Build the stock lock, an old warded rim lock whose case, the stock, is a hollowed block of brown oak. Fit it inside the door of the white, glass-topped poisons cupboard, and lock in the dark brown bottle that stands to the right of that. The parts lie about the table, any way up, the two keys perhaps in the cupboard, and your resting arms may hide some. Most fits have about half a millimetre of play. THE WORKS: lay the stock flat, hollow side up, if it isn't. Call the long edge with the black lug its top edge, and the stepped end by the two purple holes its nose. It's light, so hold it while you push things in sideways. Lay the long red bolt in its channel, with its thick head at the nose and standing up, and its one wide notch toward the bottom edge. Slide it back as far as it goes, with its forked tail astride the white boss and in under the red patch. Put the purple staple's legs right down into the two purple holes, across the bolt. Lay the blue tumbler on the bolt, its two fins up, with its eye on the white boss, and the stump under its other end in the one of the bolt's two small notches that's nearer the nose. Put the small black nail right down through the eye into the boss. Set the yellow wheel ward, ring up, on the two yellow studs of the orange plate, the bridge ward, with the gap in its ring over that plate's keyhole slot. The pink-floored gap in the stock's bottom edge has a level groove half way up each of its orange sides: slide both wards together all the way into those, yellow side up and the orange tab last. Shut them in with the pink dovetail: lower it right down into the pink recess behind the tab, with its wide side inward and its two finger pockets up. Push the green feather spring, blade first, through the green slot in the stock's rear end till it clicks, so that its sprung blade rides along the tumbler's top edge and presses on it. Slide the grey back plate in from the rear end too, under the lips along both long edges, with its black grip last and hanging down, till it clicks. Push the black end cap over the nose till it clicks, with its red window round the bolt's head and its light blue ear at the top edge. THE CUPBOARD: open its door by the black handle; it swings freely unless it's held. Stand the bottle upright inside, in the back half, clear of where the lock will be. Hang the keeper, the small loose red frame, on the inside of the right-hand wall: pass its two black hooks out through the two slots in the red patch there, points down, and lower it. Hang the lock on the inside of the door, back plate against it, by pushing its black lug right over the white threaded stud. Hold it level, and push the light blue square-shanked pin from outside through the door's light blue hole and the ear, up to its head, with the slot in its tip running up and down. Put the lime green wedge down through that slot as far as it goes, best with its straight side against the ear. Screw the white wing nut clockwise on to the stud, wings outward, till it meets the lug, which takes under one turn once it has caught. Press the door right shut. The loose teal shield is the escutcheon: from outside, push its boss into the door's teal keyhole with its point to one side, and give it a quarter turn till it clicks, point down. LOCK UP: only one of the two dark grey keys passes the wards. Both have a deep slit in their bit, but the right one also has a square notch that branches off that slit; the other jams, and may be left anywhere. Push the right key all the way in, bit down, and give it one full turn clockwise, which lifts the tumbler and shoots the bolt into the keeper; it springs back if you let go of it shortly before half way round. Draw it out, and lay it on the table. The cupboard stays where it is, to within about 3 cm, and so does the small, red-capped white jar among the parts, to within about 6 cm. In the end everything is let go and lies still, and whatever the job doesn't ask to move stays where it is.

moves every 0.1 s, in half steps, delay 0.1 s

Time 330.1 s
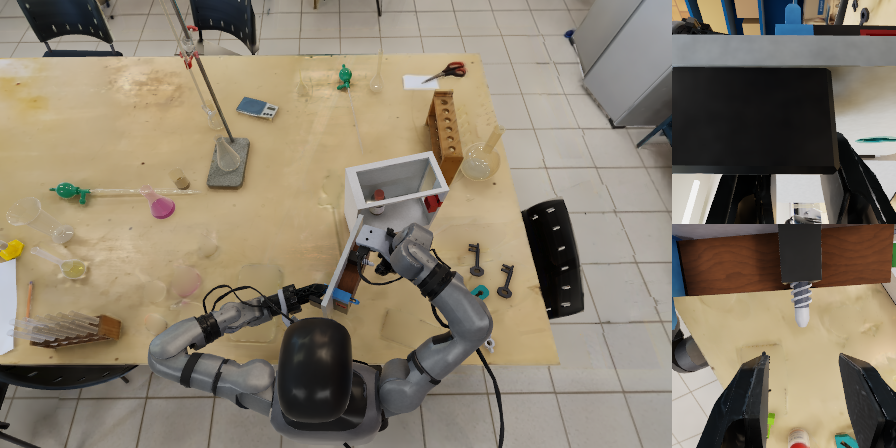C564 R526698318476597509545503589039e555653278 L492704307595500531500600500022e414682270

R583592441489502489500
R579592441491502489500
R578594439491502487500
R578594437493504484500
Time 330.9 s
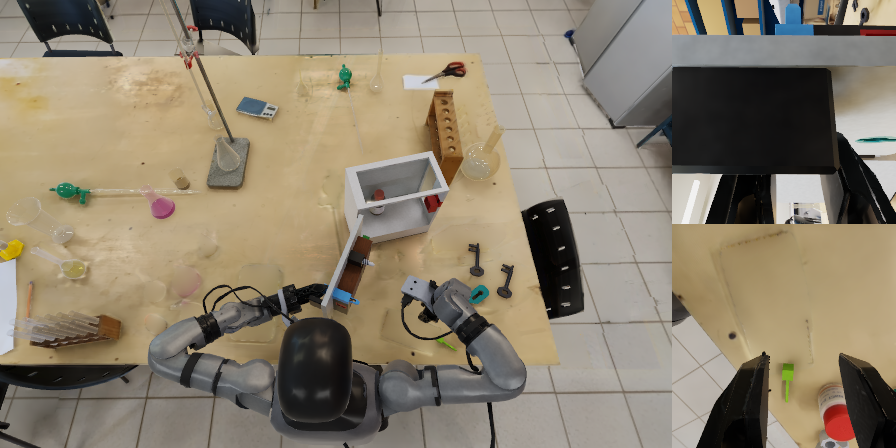C564 R555729296489599502555504583039e571667257 L492704307595500531500600500022e414682270

R574586429495502480500
R553572447497500486500
R530558464498498492500
R513536481
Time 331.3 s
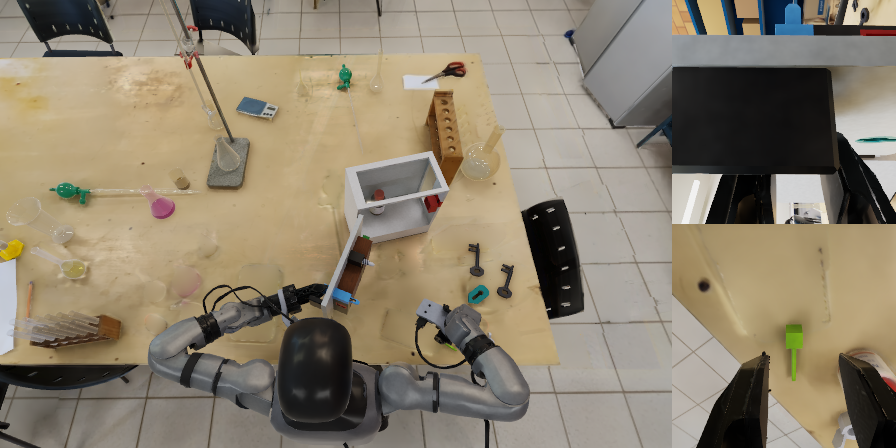C564 R567742286498600502559500581039e572670250 L492704307595500531500600500022e414682270

R505522486
R499512488
R497508488
R497506488
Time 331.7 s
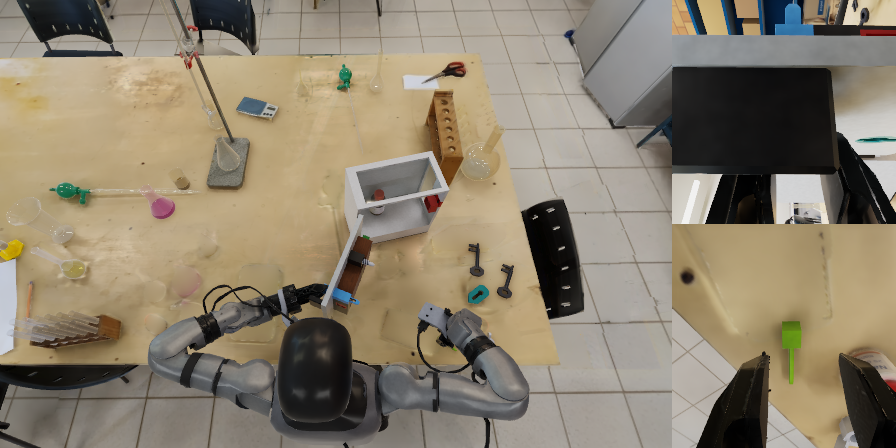C564 R568745286500600503558498581039e572670250 L492704307595500531500600500022e414682270

R497506488
R497506488
R496504492
R496502496
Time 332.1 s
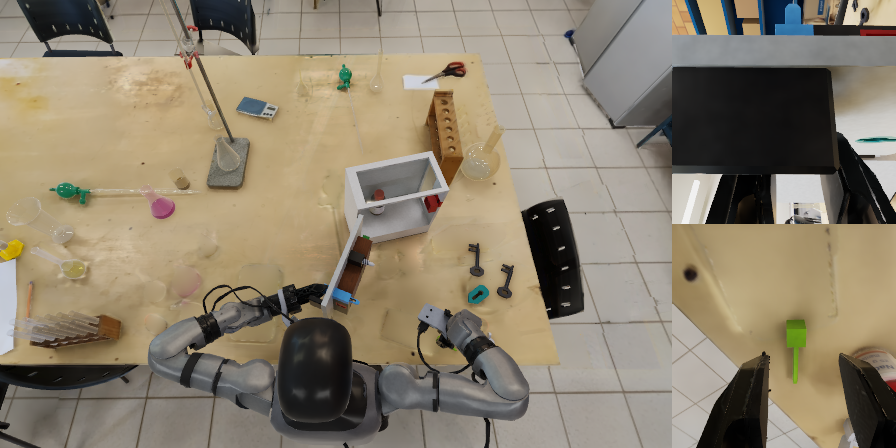C564 R568746285499600501558499581039e572670250 L492704307595500531500600500022e414682270

R498502496
hold
hold
hold
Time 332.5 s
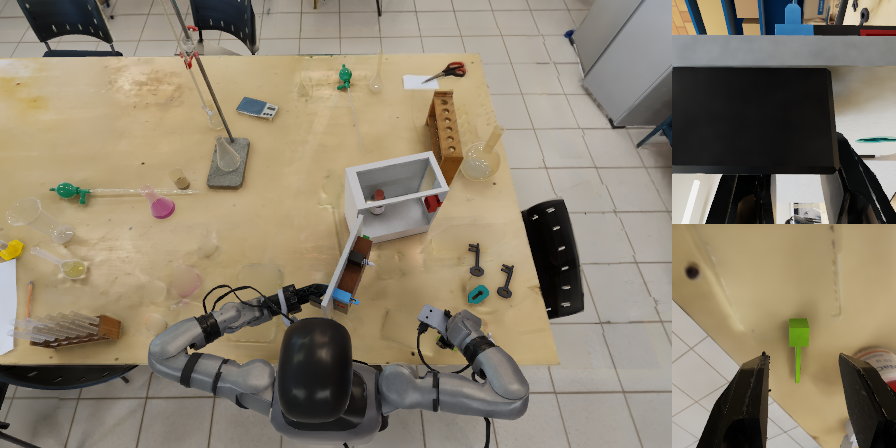C564 R568746284500600500558500581039e572670251 L492704307595500531500600500022e414682270

hold
R500512500500498498491
R500526500498496498491
R500536498498496500494
R502536500
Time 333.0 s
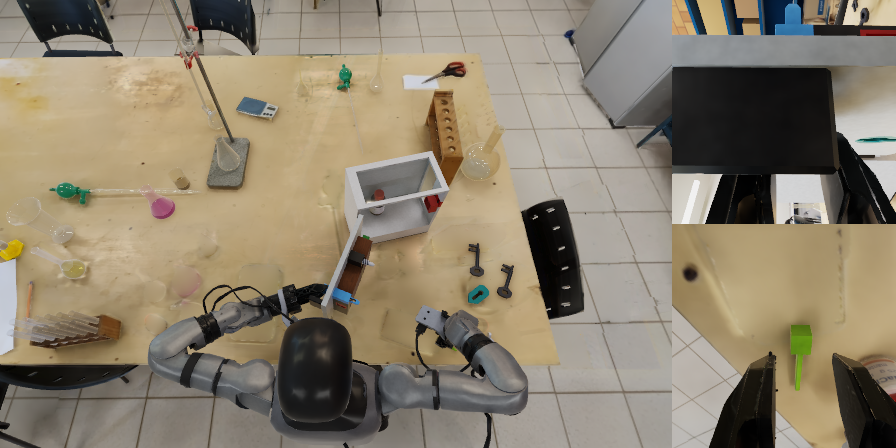C564 R568749284500600500556500583031e572670253 L492704307595500531500600500022e414682270

R502532500
R502528500
R504522500
R502516500
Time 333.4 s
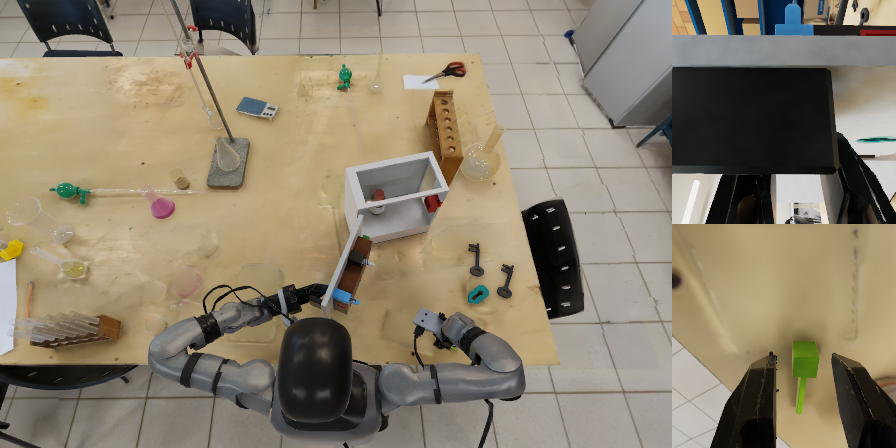C564 R568754284500600500555500584030e572670259 L492704307595500531500600500022e414682270

R502508500
R504502500
hold
hold
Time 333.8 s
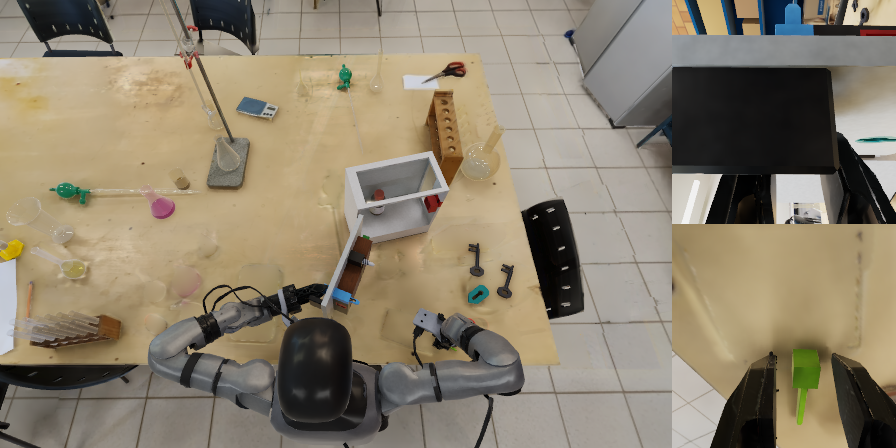C564 R568756284500600500555500583030e572670261 L492704307595500531500600500022e414682270

hold
hold
R500500500500502500475
R500500500500502500475
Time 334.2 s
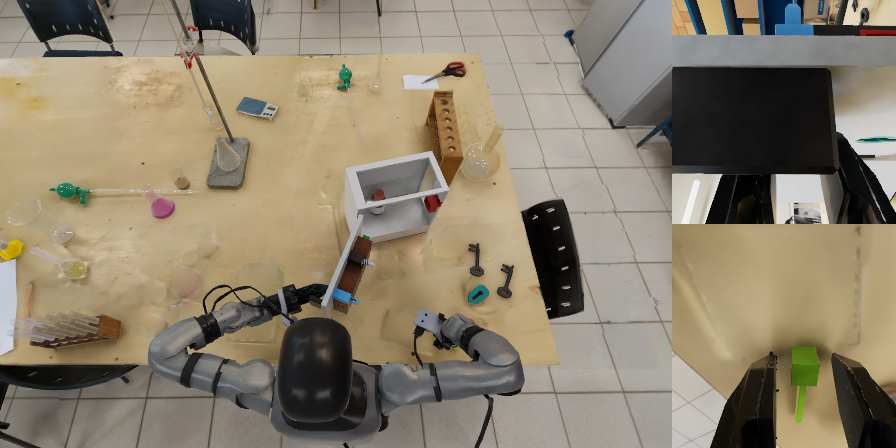C564 R568756284500600500555500583024e572670261 L492704307595500531500600500022e414682270

R500500500500500500488
R500500500500500500493
R500500500500500500493
R500500500500500500493
